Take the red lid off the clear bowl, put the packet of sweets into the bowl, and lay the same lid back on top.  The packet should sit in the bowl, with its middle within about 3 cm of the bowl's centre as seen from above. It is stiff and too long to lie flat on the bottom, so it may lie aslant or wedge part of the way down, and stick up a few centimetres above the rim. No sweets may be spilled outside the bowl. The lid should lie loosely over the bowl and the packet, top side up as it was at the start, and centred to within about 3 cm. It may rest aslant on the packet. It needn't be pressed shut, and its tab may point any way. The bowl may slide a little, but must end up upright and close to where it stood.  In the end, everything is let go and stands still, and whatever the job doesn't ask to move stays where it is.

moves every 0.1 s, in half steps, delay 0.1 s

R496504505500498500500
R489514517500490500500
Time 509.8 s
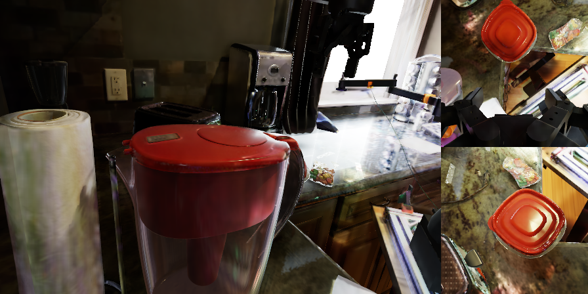C521 R557514380498600500587502550085

R479530537500480500500
R466550560500468500500
R455572579501456498500
R448594599501446498500
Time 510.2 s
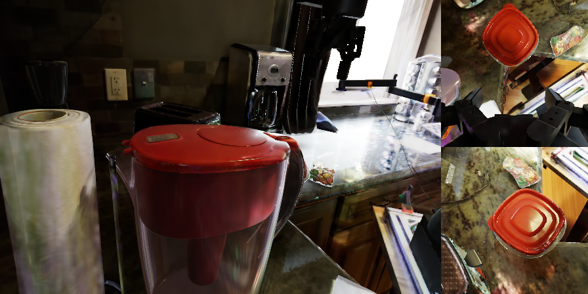C521 R554516384498600500583502556085

R446612613500436497500
R449628620500430497500
R453640624500426497500
R463646621500426497500
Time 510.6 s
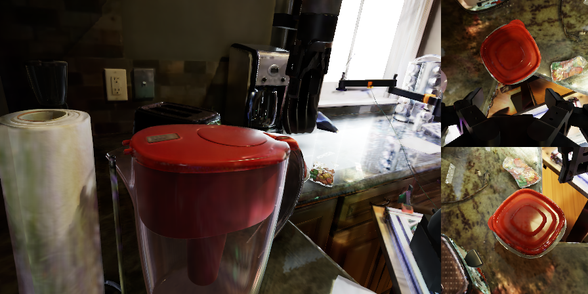C521 R548528397498600500567501575085

R471646615500428497500
R481638602500432497500
R487626587500440497500
R494608569500450497500
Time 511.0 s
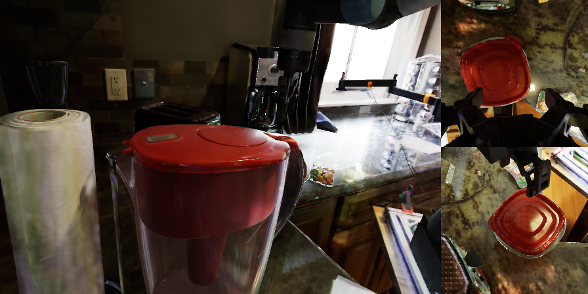C521 R543544411499600500541500591085

R499582550500464497500
R502556530500476497500
R503534515498486499500
R503520505498492499500
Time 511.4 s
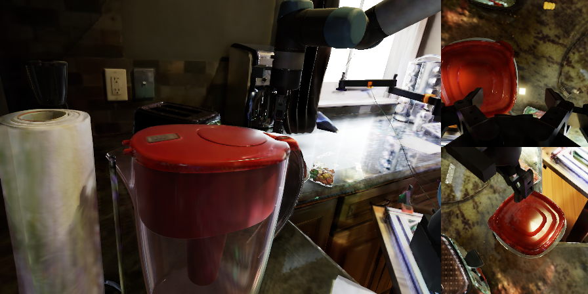C521 R542554418500600500525500597085

R504514501
R504510498
R504508498
R504506498
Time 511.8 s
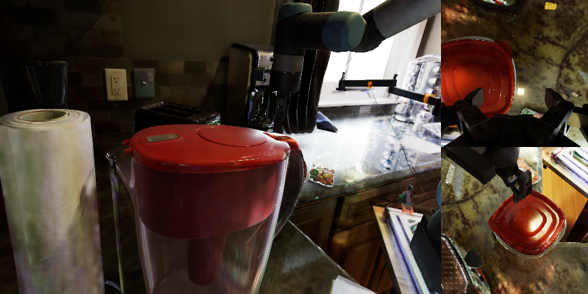C521 R542556419500600500523500597085

R501504498
hold
hold
hold
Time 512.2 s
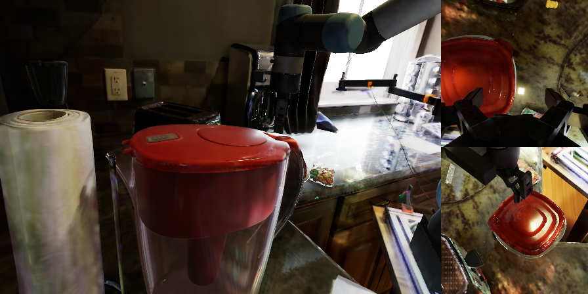C521 R543557418500600500522500597085

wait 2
R501510498500502500460
R502522497500502500460
R504534495500502500460
R504542495
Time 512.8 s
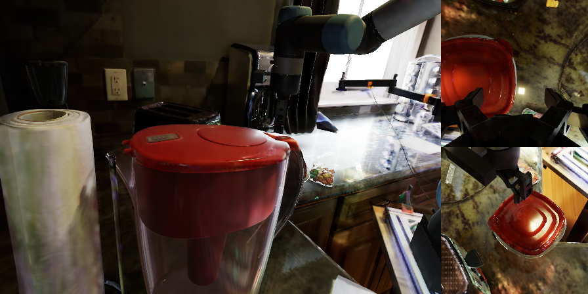C521 R543558418500600499523500597077

R504534495502502501460
R502534497502502501472
R501534498502502501483
R501534498500502500483
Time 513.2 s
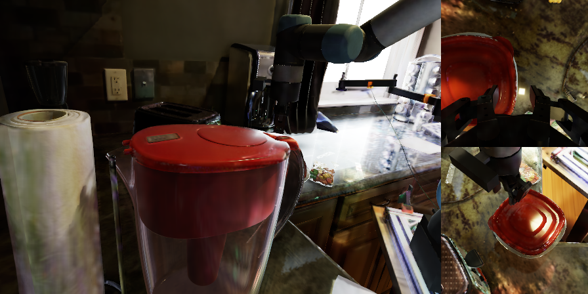C521 R543562418500600500524500597038

R500534500
R500526500
R500522500
R500516500
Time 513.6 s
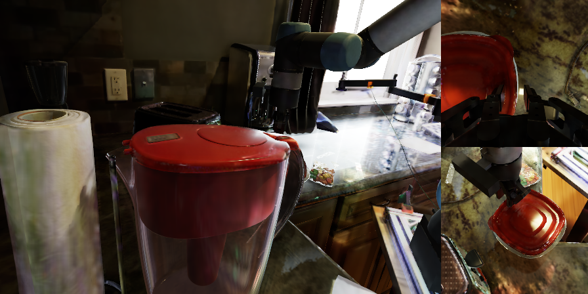C521 R543566418500600500524500597028

R500512500
R500510500
R500506500500500500472
R500504500500500500472
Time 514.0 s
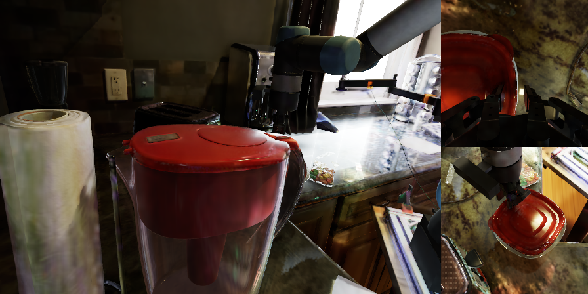C521 R543567418500600500524500597028

R500502500500500500472
hold
R500502500500500500487
R500500500500500500489
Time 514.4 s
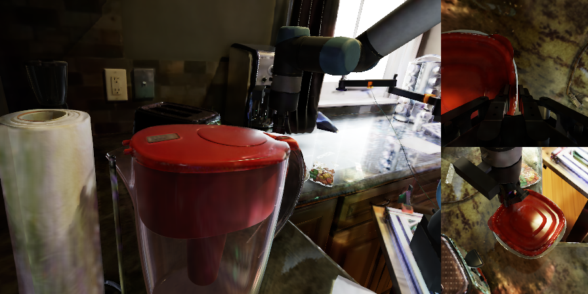C521 R543568418500600500524500597011

R500490500500500500489
R501478498500500500489
R501466498
R500456500
R499454502
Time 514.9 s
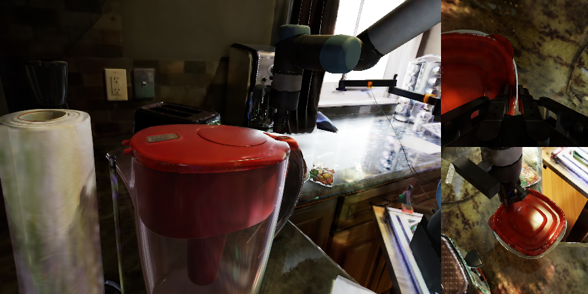C521 R543566417500600499524501597010

R499462502
R498472503
R498480503
R498486503
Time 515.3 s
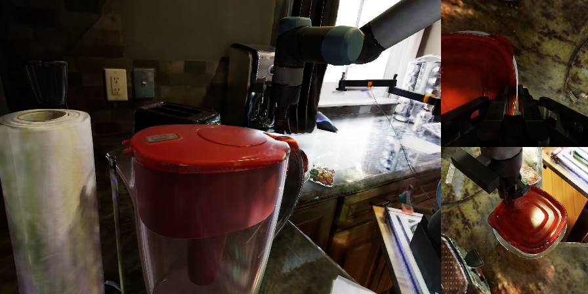C521 R544563417500600499524501597010

R498488503
R498490503
R498492503
R499494502
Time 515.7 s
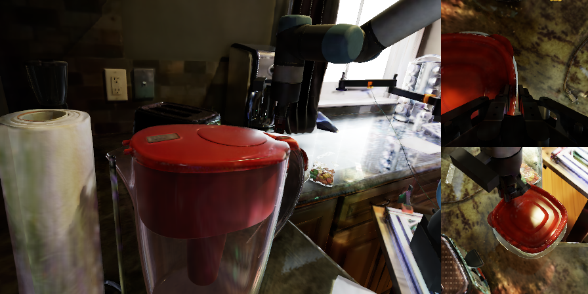C521 R543562417500600499524501597010

hold
hold
hold
hold
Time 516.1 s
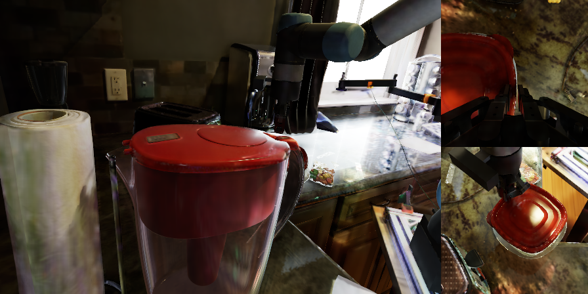C521 R543561418500600500524500597010

hold
R500502551500518500490
R511506670500556500490
R537516786500596500490
R537516763500588500490
R534516702500568500490
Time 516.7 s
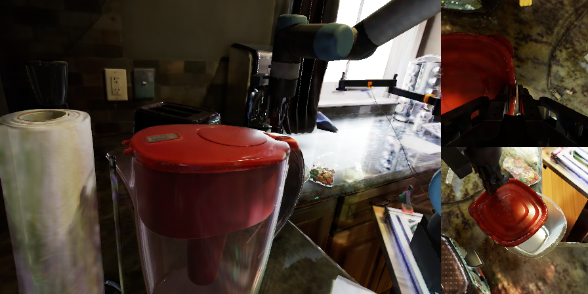C521 R544561433500600500542500591010

R543520674498558499490
R532516614498538499490
R525514578498526499490
R515510545498516499490
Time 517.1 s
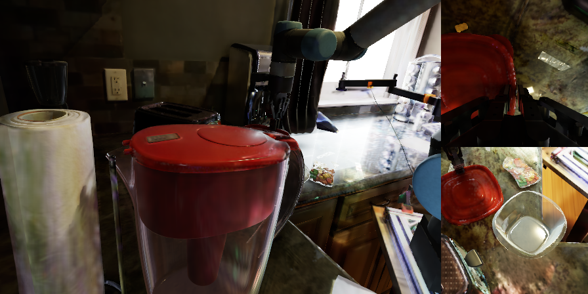C521 R548562456500600500564500577010

R510508523498508499490
R504506511
R503506505
R503506502
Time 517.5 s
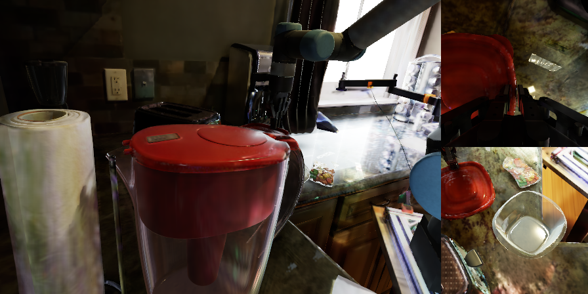C521 R550563460500600500568500574010

R502504501
hold
hold
hold
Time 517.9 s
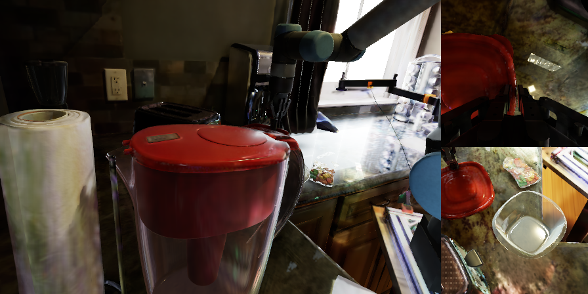C521 R550564460500600499568500573010

R498510499
R498522499
R498534499
R500542497
R500546497
R500548497
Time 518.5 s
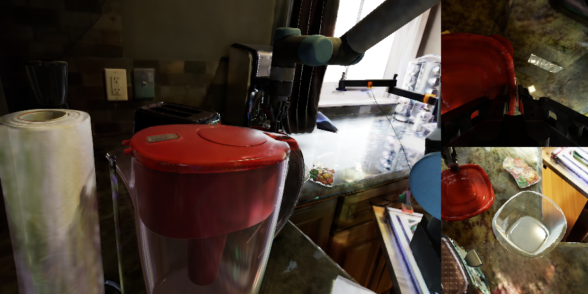C521 R550567461500600499568500573010

R500550497
R500550497
R500542497
R500544497
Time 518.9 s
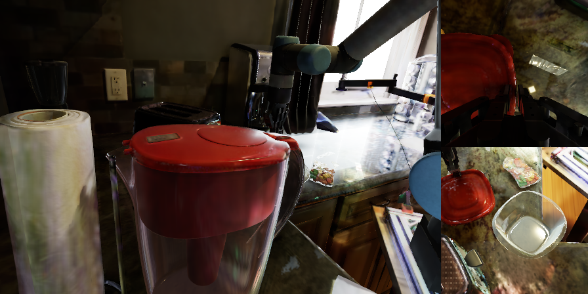C521 R550572461500600500568500573010

R500544497
R500548497
R501550496
R501542496
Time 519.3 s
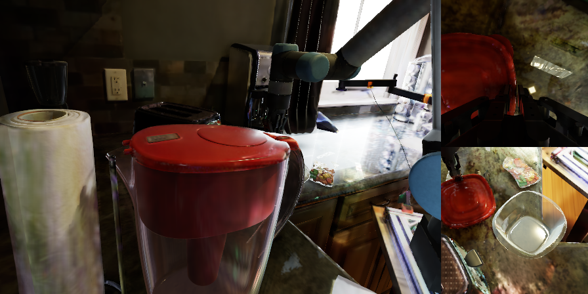C521 R550577461500600500568500573010

R501542496
R500542497
R500544497
R500538497
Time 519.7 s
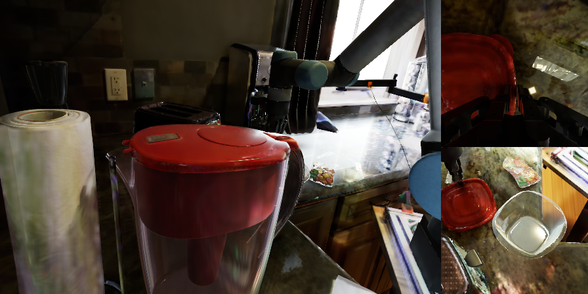C521 R550582461500600500568500573010

R500530497
R500522497
R500514497
R500510497500500500524
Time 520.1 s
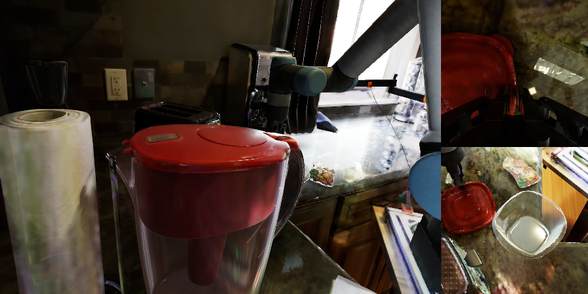C521 R550586461500600500568500573010

R501506496500500500524
R501504496500500500524
R501502496500500500524
R500500497500500500513
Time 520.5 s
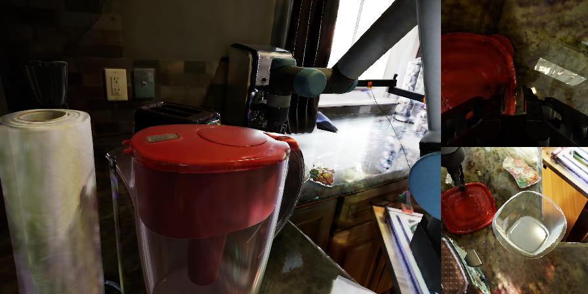C521 R550587461500600500568500573027

hold
R498486499502500501540
R500474500502500501540
R499462502502500501540
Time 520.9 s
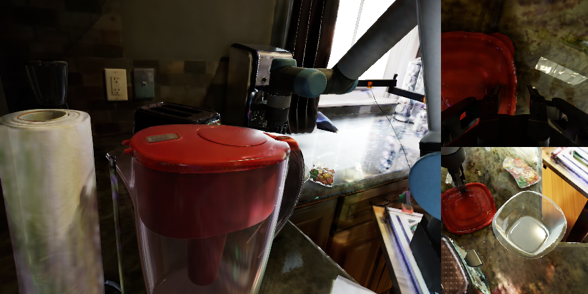C521 R550587460500600500568500573034

R499464502500500500540
R499460502500500500536
R498454503500500500522
R498450503502500501511
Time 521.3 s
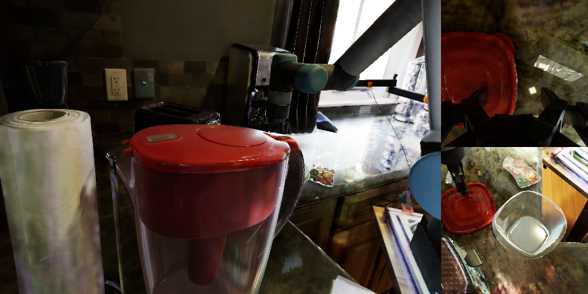C521 R550584460500600499568500573074

R498448503502500501510
R498458503
R498468503
R498478503
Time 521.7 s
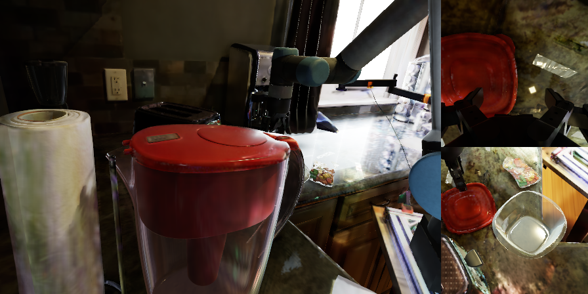C521 R550579460500600499568500573085

R498484503
R498488503
R498492503
R498498503
